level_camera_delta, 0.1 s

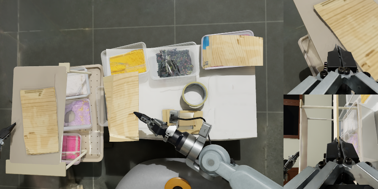R -138 801 -54, -87 13 48, 15 99 1, 2. L -512 682 -88, 36 67 65, 87 0 -49, 0. Camera 910, -15 99 1, 99 15 0

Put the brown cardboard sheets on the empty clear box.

R464511501501500496498 L500500500
